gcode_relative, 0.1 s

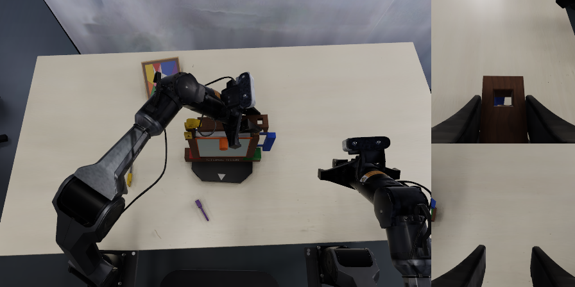R 215 -296 235, 57 -2 -82, -2 -100 1, 36. L 318 -91 264, -1 -76 -65, -100 1 1, 34. Camera 7 6 907, 37 0 -93, -3 -100 -1

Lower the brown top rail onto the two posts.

T1 G91 G1 X0.0 Y0.0 Z0.0 A0.0 B0.0 C0.0 S36.2
T2 G91 G1 X0.7 Y-0.3 Z0.1 A0.0 B0.0 C0.0 S0.0
